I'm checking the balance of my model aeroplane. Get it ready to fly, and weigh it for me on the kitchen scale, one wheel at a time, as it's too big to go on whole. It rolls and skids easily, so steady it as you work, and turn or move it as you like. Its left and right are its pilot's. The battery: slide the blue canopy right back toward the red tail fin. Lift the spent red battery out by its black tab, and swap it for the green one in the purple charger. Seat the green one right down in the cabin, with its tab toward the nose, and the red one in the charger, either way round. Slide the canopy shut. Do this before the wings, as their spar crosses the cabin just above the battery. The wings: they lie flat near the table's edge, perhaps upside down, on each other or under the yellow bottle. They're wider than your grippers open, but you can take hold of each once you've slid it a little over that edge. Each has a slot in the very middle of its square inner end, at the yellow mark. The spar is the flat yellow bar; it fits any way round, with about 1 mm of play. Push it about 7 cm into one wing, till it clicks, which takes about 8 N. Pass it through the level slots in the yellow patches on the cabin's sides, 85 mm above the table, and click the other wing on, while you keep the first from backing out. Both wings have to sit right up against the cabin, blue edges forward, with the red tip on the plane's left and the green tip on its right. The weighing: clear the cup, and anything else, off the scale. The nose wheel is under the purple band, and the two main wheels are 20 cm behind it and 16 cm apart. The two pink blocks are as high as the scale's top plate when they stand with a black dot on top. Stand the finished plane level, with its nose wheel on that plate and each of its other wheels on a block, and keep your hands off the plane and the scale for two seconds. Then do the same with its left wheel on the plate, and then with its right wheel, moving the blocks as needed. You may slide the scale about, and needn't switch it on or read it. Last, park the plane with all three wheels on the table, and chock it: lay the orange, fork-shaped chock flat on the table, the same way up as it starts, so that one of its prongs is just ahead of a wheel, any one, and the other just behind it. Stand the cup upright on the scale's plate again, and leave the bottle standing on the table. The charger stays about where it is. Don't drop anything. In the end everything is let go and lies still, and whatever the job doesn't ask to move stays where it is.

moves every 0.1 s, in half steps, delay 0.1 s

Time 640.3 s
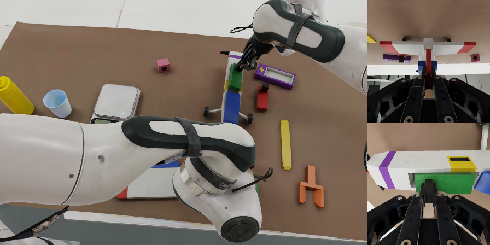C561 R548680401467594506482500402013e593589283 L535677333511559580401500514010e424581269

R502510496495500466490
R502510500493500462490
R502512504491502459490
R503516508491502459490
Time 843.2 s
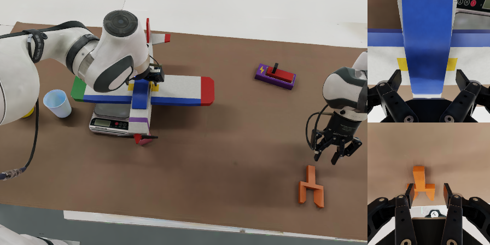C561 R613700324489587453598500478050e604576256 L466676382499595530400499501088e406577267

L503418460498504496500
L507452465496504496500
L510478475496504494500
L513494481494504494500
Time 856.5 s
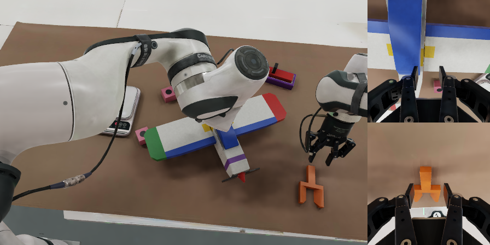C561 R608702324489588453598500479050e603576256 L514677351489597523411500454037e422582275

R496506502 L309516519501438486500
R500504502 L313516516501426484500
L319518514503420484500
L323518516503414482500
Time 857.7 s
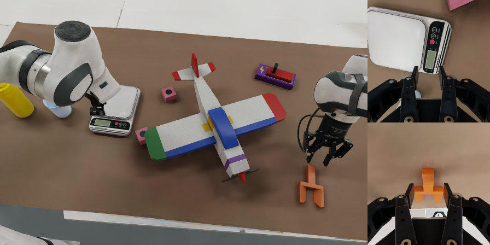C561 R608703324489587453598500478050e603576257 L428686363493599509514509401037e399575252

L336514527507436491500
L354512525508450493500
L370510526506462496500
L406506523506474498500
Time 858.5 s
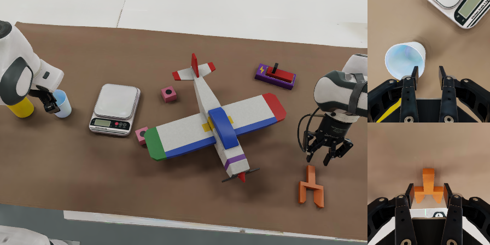C561 R607703324489588453598500478050e603576257 L394689366496599510548511413037e396575251

L499502516
L499502516
L499502514
L499504512
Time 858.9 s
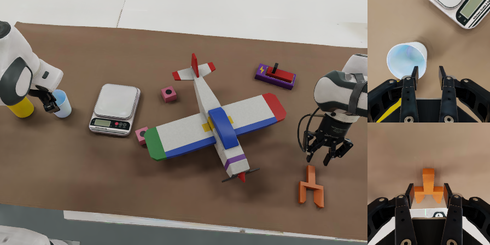C561 R608703324489588453598500478050e603576257 L394689367496599511548512413037e396575251

L499504510
L497502508
L494498506
L494496506
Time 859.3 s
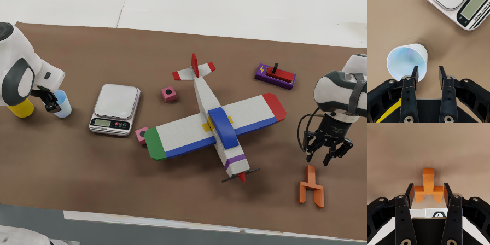C561 R607703324489588453598500478050e603576257 L395690368495599511547512413037e396575252

L494494504
L496496502
L496498498
hold
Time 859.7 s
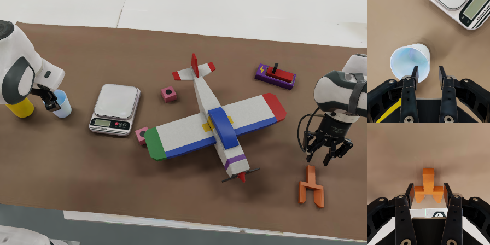C561 R607703324489588453598500478050e603576257 L394690369495599511546513412037e396575253

hold
hold
hold
hold
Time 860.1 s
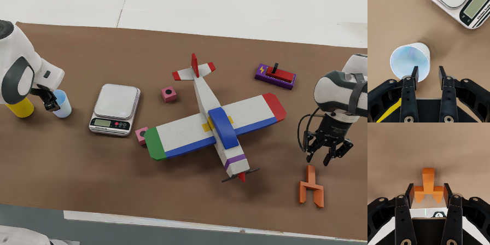C561 R607703324489587453598500478050e603576257 L394690368494599511547512412037e396575253

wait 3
R499516490
R496534480
R496548474
R494558470
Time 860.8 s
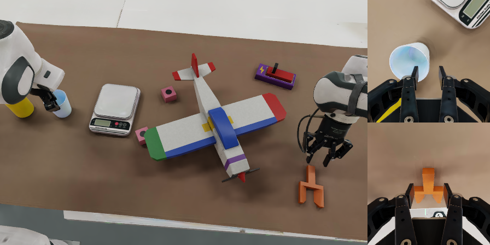C561 R607705323489587452598500478050e603576258 L394690368494599511547512412037e396575253

R494554472
R494546476
R495532484
R497520490
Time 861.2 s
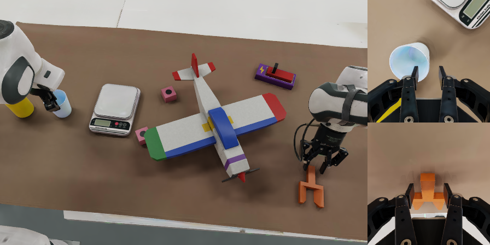C561 R607711319489587451598500478050e603577259 L394690368494599511547512413037e396575253

R498512496
R498508498
R498508498
R498506496
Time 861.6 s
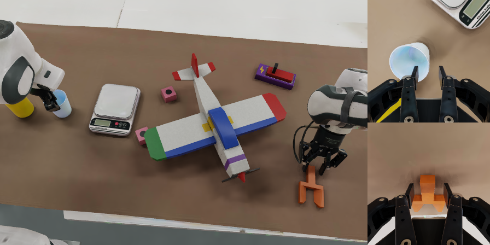C561 R607712319489587452598500478050e603577260 L394690368494599511547512413037e396575253

R498504494504500500460
R498500496502500500460
R498496498502500500460
R498496498502500500467
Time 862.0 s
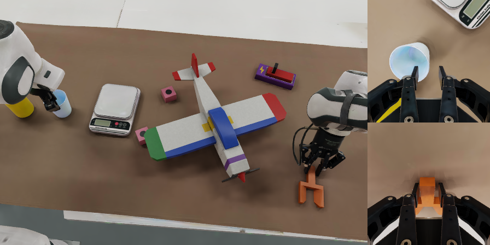C561 R607713319489587453598500478023e603577259 L394690368494599511547512413037e396575253

R498496498502500500478
R498496498500500500478
R498496498500500500478
hold
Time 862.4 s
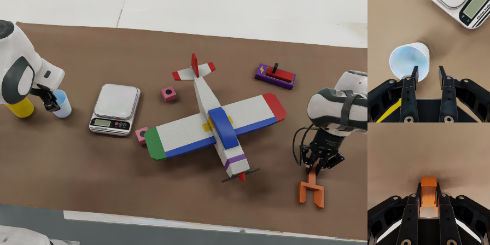C561 R607713319489588453598501478023e603577259 L394690368494599511547512413037e396575253

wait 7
R502476500
R502452500
R485446507500508498490
R471446516502516498490
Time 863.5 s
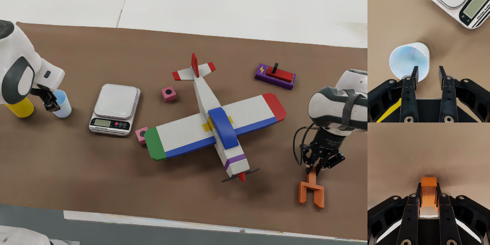C561 R606710318488588453597501478023e603576256 L394690368494599511547512413037e396575253

R448462528504540496490
R433476535504560496490
R427486538504578496490
R429494542506588494490
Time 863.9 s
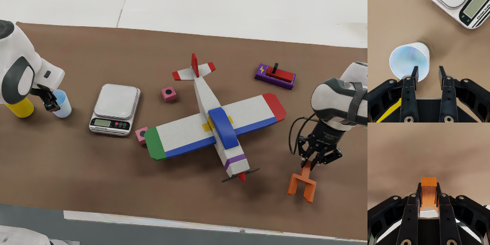C561 R597704323478589460589501454023e603575251 L394690368494599511547512413037e396575253

R431498539507594491490
R431498535507596491490
R426496532507588491490
R426492530505580492490
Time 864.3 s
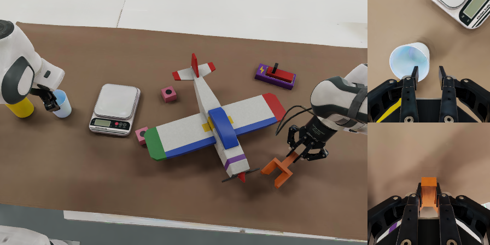C561 R586704329466591476558500418023e603574248 L394690368494599511547512413037e396575252

R427502522504558494490
R433512513502538496490
R444526502502522498490
R456536497502512498490
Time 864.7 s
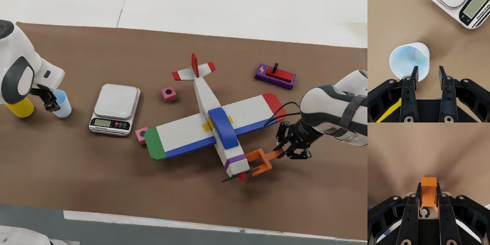C561 R575704331463592486536500407023e602574244 L394690368494599511547512413037e396575252

R474532498500506498490
R486524501
R494516506
R497512510
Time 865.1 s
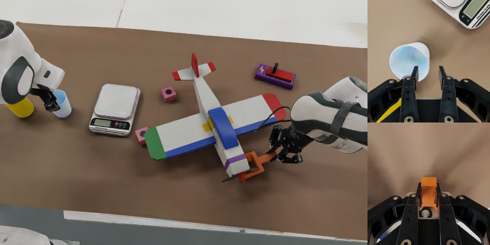C561 R572707330464592487535500406023e602574244 L394690368494599511547512413037e396575252

R497512512
R497512510
R497510508
R498506506
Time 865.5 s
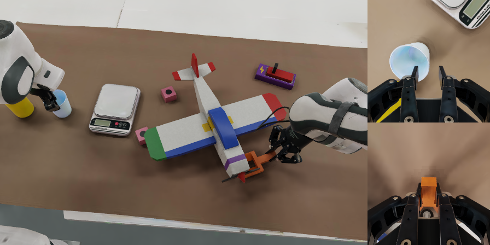C561 R572708330464592487534500406023e601574245 L394690368494599511547512413037e396575252

R498500506
R498496506
R500494504
R500496502
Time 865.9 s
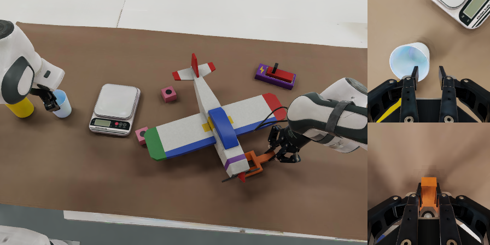C561 R572708331464592487534500406023e601574247 L394690368494599511547512413037e396575252

hold
R502498496
R502498496
R502498496
R502498496
R502498496
hold
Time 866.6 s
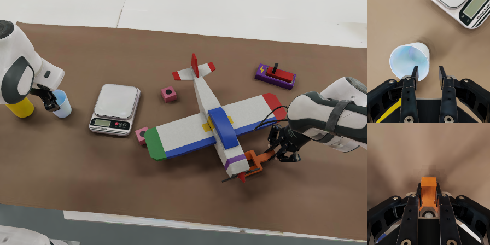C561 R572708331464592487534500406023e601574247 L394690368494599511547512413037e396575252

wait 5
R496504498
R492512499
R488518499
R486524499502498500490
R486530499
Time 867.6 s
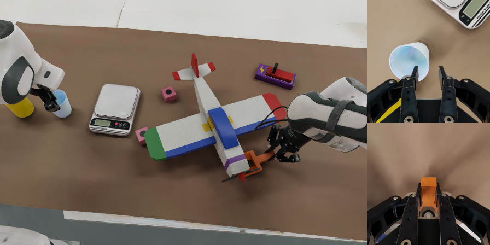C561 R571709331463592486534499406023e601574247 L394690368494599511547512413037e396575252

R486536501502496500490
R490532501
R494526500
R498520502
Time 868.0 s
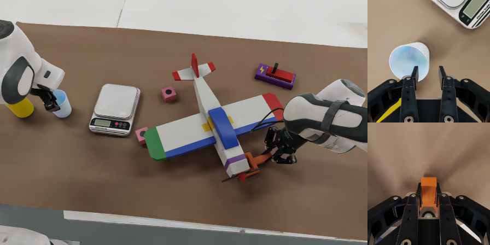C561 R569711331463592486534499406023e600575249 L394690368494599511547512413037e396575252

R498518502
R492516501
R486514499
R480512496
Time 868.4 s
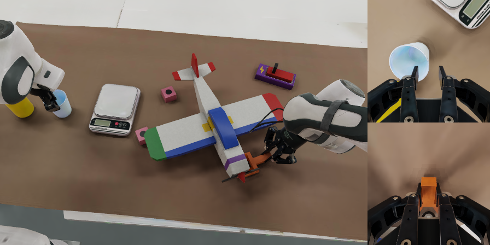C561 R569711331463592486535500406023e600575249 L394690368494599511547512413037e396575252

R475510492
R473510490
R473510488
R473510488
